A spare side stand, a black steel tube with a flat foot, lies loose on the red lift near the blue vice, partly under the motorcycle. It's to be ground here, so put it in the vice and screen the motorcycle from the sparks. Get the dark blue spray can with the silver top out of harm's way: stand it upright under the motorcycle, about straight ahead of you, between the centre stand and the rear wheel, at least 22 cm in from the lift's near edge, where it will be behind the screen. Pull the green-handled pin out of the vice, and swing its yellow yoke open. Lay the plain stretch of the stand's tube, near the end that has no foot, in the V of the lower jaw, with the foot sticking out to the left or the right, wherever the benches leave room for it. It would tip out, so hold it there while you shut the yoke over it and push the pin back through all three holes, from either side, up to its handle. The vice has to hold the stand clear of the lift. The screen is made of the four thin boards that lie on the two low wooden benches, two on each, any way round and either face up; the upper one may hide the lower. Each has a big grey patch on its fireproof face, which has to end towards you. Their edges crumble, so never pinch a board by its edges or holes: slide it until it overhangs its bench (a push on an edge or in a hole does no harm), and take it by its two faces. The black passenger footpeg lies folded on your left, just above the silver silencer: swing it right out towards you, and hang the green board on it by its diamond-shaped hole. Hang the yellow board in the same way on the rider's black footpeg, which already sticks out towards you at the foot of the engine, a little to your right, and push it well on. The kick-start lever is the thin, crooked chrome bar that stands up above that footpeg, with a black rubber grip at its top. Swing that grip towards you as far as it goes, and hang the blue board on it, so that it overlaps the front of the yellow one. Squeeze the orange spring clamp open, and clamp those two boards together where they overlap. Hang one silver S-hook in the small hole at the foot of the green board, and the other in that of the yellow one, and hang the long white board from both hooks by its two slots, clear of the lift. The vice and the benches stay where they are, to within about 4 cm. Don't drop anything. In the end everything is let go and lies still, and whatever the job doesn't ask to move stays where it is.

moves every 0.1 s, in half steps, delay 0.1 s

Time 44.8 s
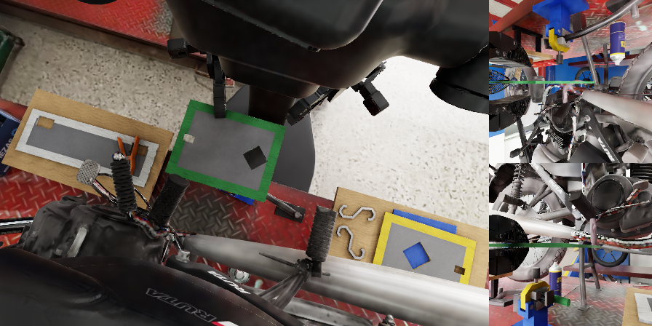C580 R486672303504501400500600501005e451597389 L526672301422501438499400499040e618611311

L445498460
L453496463
L462496472
L481498487499500503460e495502507
L492496497499500503460e498498510
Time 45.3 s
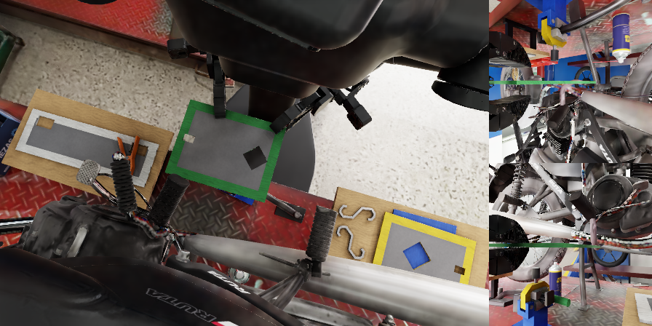C580 R486672303504501400500600501005e451597389 L516671293422500438500400500031e616614309

L501502502502500499469
L499500503502500499487
L499500503500500500495
L500500504500500500495
L500500504500500500495
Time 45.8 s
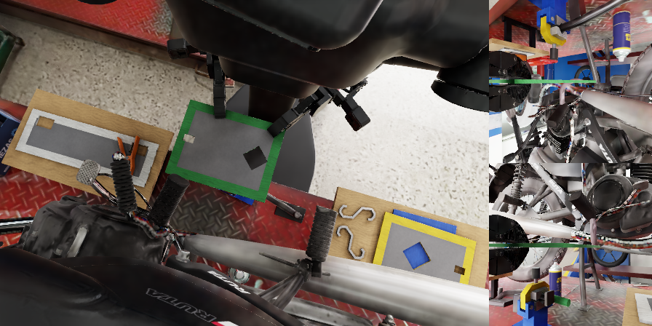C580 R486672303504501400500600501005e451597389 L516672293422500437500400500005e616614310

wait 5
R500500500500500500531
R500500500500500500531
R500502500500500500526
R500502500500500500510 L498498496
L498498496
L498498496
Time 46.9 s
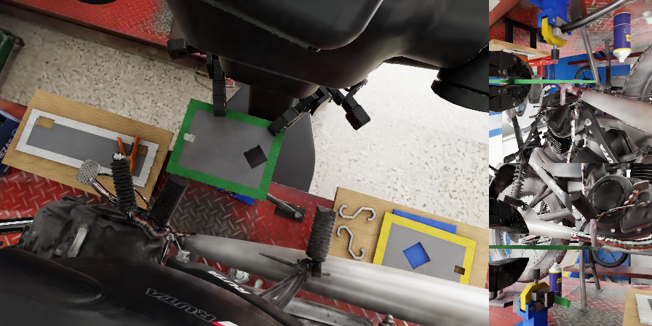C580 R486671302505500400500600500035e451597389 L516672294422501438499400500005e616614310

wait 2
R499500525
R497500550
R492504575503486501500 L493494486491510495495
R483506584503472501500 L485488469483518493495
R468506568501456502500 L475478443469532486495
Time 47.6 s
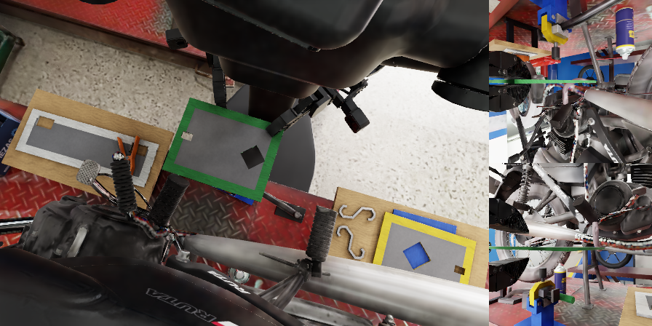C580 R485671315514500401500600500035e445594389 L514671291418500443497400505005e618613304

R465504548501444502500 L464472431460544481495
R468500526499454503500 L470466419453548480495
R476500516499470503500e445486482 L473464420453548480495
R493498508500486500500e482490495 L493454430455548480495
R492500502 L514444438453546480495e547402413
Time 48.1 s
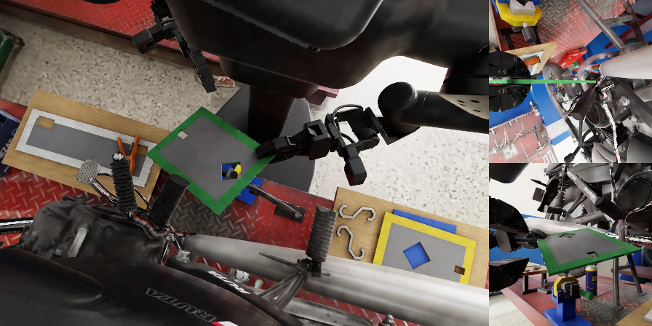C580 R479672323544500410499600500035e427591385 L507663276402502483490411545005e628601280

L549432454455546480495e550368429
L570422466455546480495
L588416475455548480495
L594414479455548480495
L595418472450544480495
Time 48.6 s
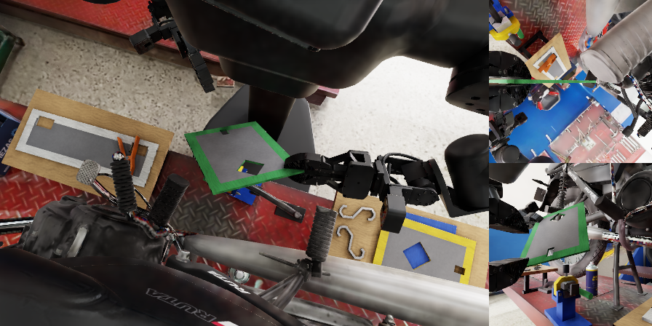C580 R479672323545500410500600500035e426590385 L524646270404519518501434575005e636569265

L593420462448540480495
L587428441443534483495
L583436423438530487495
L570446415441522493495e468410531
L563456414444516494495e477438531
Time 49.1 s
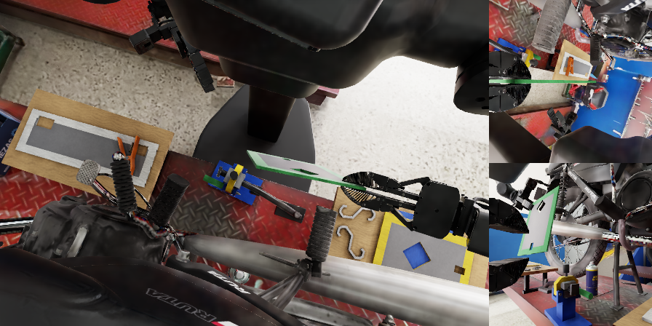C580 R479672323545500410500600500035e426590385 L548627255418548531524480595005e631530268

L545468436460512495495
L530476452472506498495
L514488478487504500495
L506496488
hold
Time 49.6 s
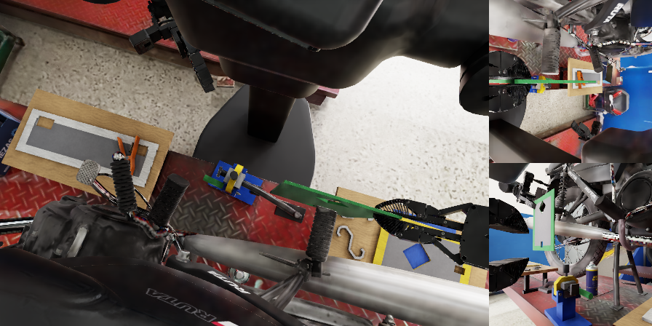C580 R479672323545500410500600500035e426590385 L555623246421556525530499595005e628523273

hold
hold
hold
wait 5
L494504496
L489506490499500498495
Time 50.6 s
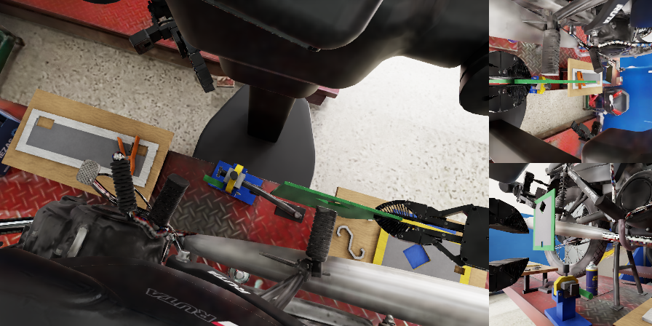C580 R479672323545500410500600500035e426590385 L554623246421556525530500595005e628524272

L489506486
L488502484499500498495
L491502482
L490502480
L491502477
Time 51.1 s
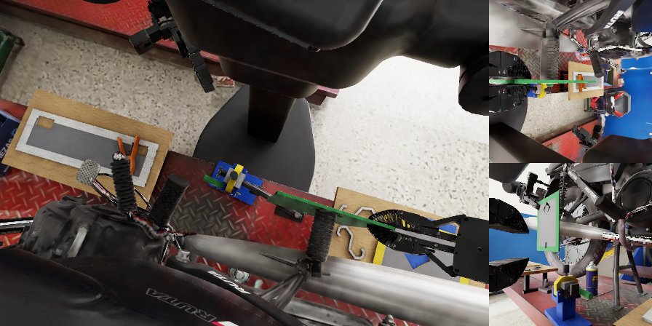C580 R479672323545500410500600500035e426590385 L552623241422557524530500595005e629525270

L490500474
L490500469
L489502468
L494506478
L497512490
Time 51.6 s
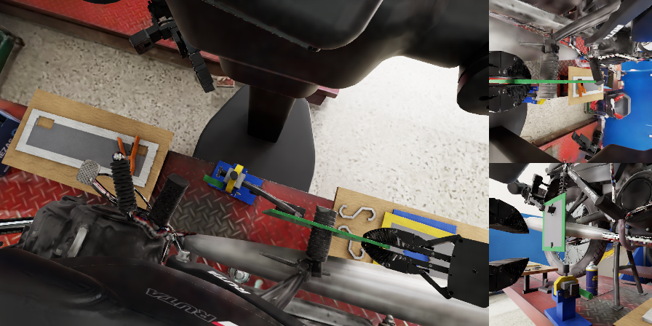C580 R479672323545500411500600500035e426590385 L549624234421557524530500595005e630529268

L501510497
L500506500
L500506500
L500506500
L500506500
L500506500
L500504500
L500504500
L500506500
L500506500
L500504500
L500504500
L500504500
L500504500499498498521
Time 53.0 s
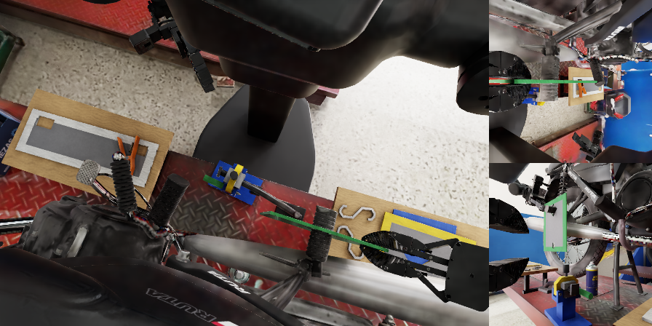C580 R479672323545500411500600500035e426590385 L549624234422557525530500595005e630530267

L500504500499498498521
L503504501502500499518
L504504500502500499508
L502504499
L503504501
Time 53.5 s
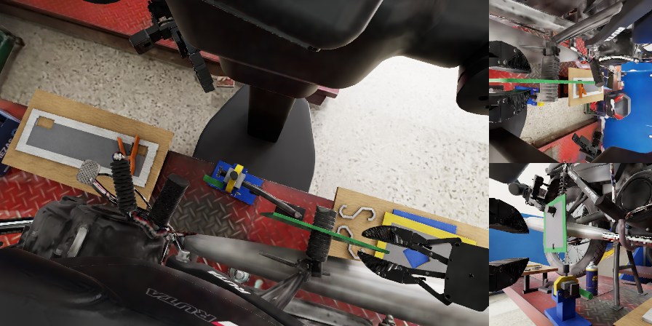C580 R479672323545500411500600500035e426590385 L549624234421557524530500595024e630529268

L503504501
hold
L522490494
L541476489
L560474482500488496500
L567480483504478494500
L564514496510456489511
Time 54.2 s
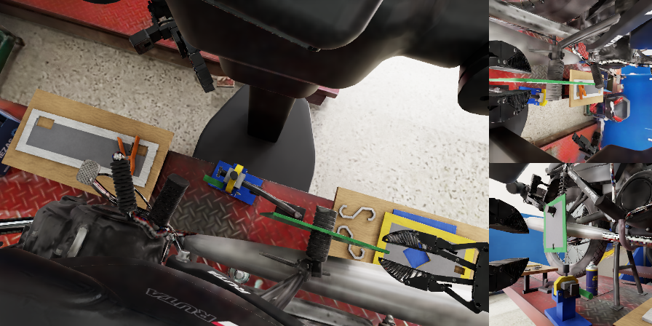C580 R479672323545500411500600500035e426590385 L557620232421557521525499597024e629525270

L554544505515440484511
L549558519518434482517
L546558518518434482512
L552562521519434484518
L555568522517434485513
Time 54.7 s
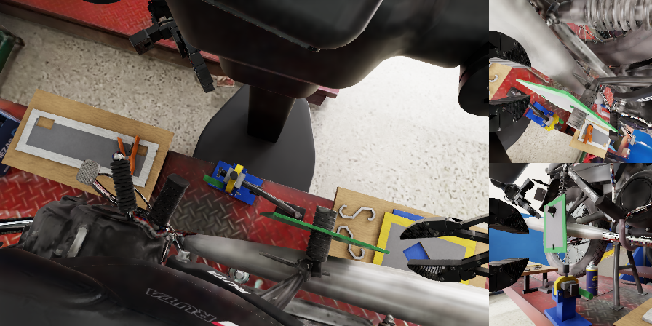C580 R479672323545500411500600500035e426590385 L572632231429568482465487593044e624516277

L564580522519434484521
L569588524519434484516
L577598525519434484524
L577602527520436486518
L580604528520436486525
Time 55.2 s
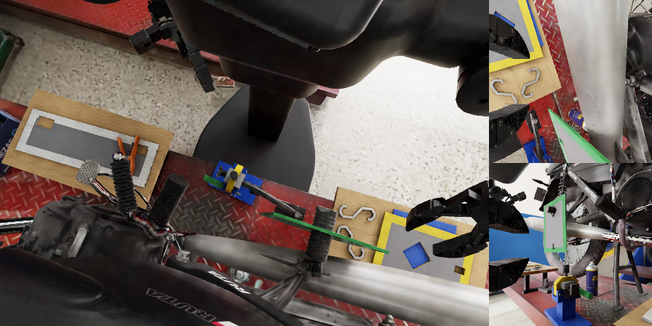C580 R479672323545500411500600500035e426590385 L591655234459581458417485553073e628522276

L583606525519436484518
L583604516519436484522
L580598506519438484515
L580592486519438484513
L579588466517438485508
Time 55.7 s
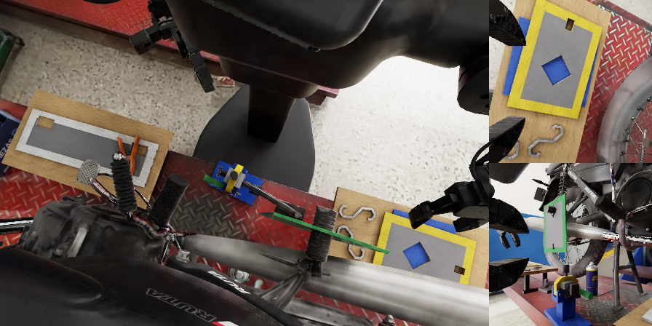C580 R479672323545500411500600500035e426590385 L612679237495591460400494500099e635539272

L571574448514444487500
L564566445514450487500
L546546453508464489500
L529530464504476494500
L517514485504490498500
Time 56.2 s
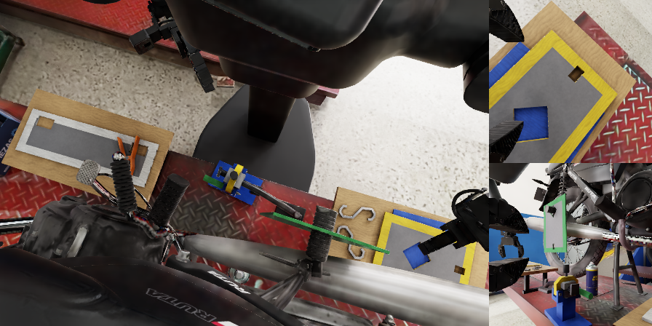C580 R479672323545500411500600500035e426590385 L628696228520595475410508457104e638556268

L505504491
hold
hold
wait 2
L500508500
L501518502
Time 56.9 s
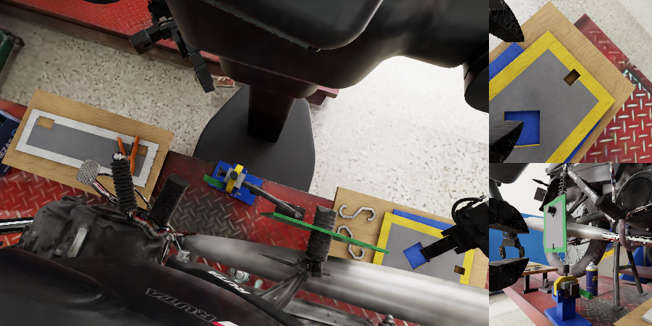C580 R479672323545500411500600500035e426590385 L630697227521595476411509455104e638558267

L501524502
L502524504
L502520504
L502518504
L512510516499504498500
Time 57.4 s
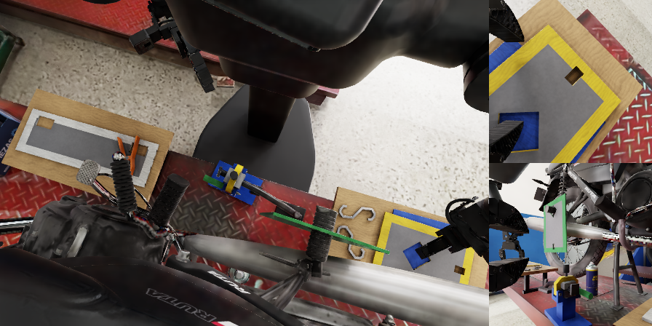C580 R479672323545500411500600500035e426590385 L629702227521595476411509455104e638562266

L518504529499506498500
L533502542502512499500
L539500539502518499500
L549500538503520496500
L549500537502520499500
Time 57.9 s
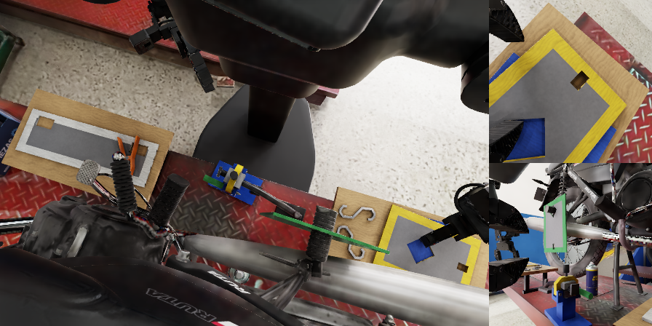C580 R479672323545500411500600500035e426590385 L635703232518594473407508465104e638561267

L552500535502520499500
L556500533503520496500
L554500529501522497500
L553500528501522497500
L552500526501518497500
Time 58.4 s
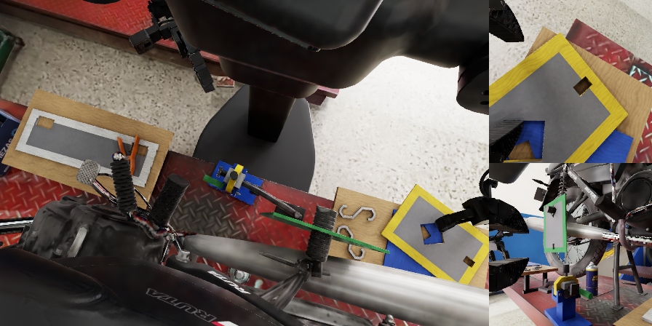C580 R479672323545500411500600500035e426590385 L646703238513595470402508484104e638558268

L545500520502516499500
L527500514502508499500
L511500508
L500500504
L500500504
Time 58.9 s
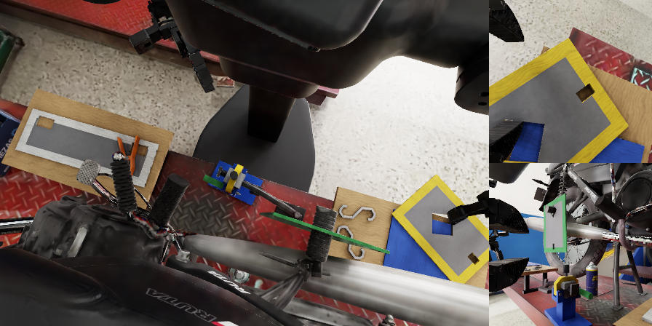C580 R479672323545500411500600500035e426590385 L653703241510595469401509492104e638558268

L500500504
L500500504
hold
hold
hold
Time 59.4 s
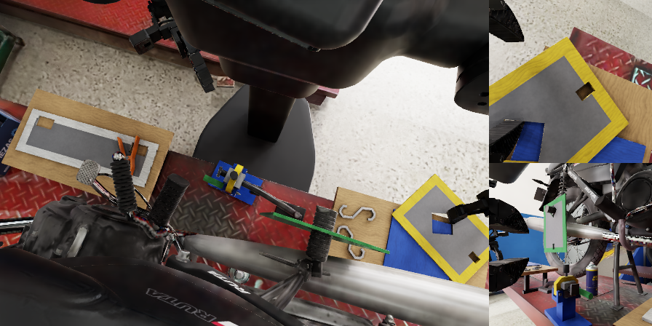C580 R479672323545500411500600500035e427592384 L653703242510595470401509492104e638557268

hold
R502524495494492510500 L497490499
R503548488489486519500 L495478498
R502582472479478535500 L489462501501504497500
R506606466473468546500 L482450504500508496500
R515592453474466552500 L440460531500532482494
R526570448475468554500 L402476556499552470494
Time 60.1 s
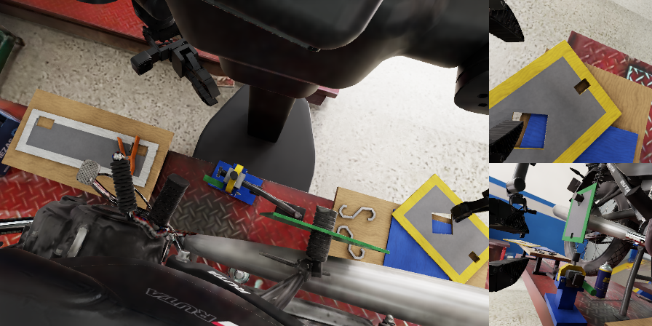C580 R481688319562503422474595483035e430603380 L650695243514594469401514499104e638552269

R547526446478470555500e491508491 L374488574501558469490
R558498441481472558500e472478502 L379488576501558466492
R560472440479472557505 L378488574502560468489
R564468443480472556505 L375488571502560468492
R568476456480472556500 L383508565497558466485
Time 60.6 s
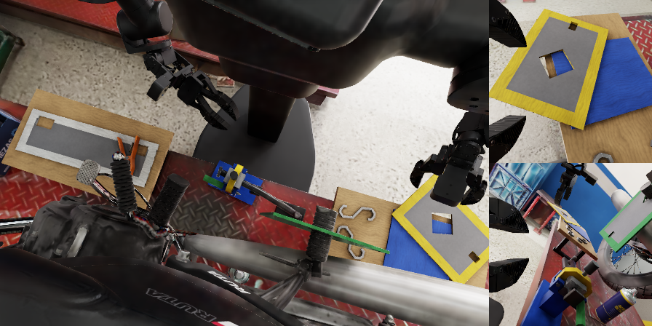C580 R496694304574532440436561453038e424603376 L621689261526586456429548552091e637563269

R571480468479470554500 L385526557492558466488
R572494488482470555500 L417574535480546467475
R572502497482470555500 L445616515469536473480
R568508507483472548500e533514513 L481630502459526471469e435668624
R563510507483474544500e548522517 L502624495452518470478e417642655
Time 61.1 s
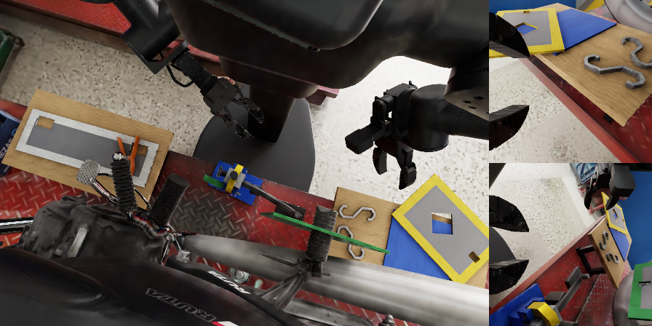C580 R510695302566558452432519429040e420600375 L602706268526568432466573560065e630597278

R549508510491482531500 L542562495444500462478e416594691
R538500504493490519500 L560502500441490460487
R519500498495496509500 L580442501442480461492e415520669
R510498497 L580414506449476467500
R503500496 L569426505465478477500
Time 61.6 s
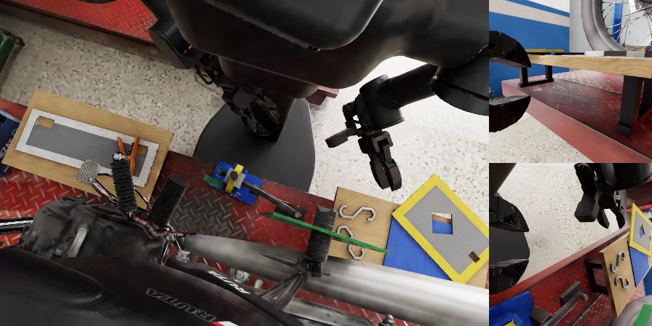C580 R519697304558568455439500421039e427604378 L608709264538517409491598515040e610617316

L548448503477484484500
L525474501488492493500e472500529
L512494503496496497500e485502514
L505502502
hold
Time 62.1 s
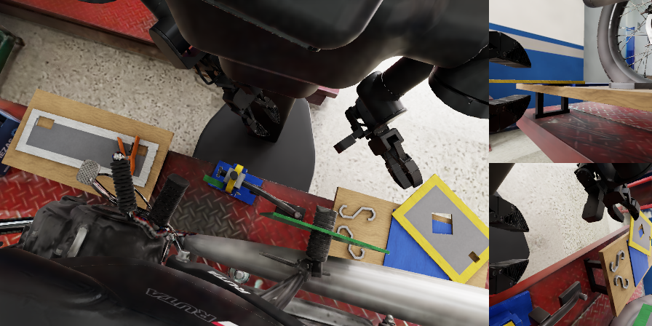C580 R519697304558568455439500421039e427604378 L616700264547500412500600500040e602616327

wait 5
L512500479
L523500460
L527496449e497502499
L524496453e489502505
L517496481498496501460
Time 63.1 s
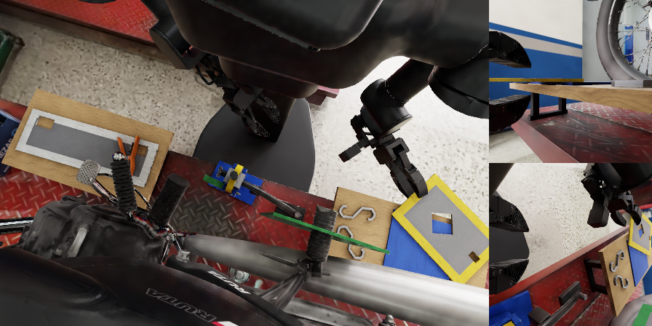C580 R519697304558568455439500421040e427604378 L620700256547500412500600500040e602616327

L508496494499498498460
L498500501500500500469
L500500500500500500487
L500500500500500500495
L500500500500500500495
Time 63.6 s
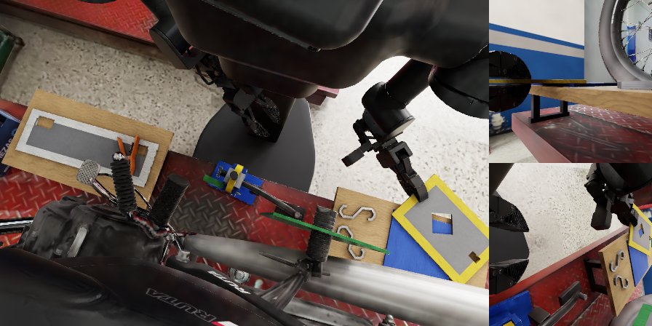C580 R519697304558568455439500421040e427604378 L621700255548500412500600500005e602615328

L500500500500500500495
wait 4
L499474503499500503495
L499448507498498505495
L505426551492488530495
L507418592489478556495e510384599
L508414618489476565495e501362604
L512410623488472563495
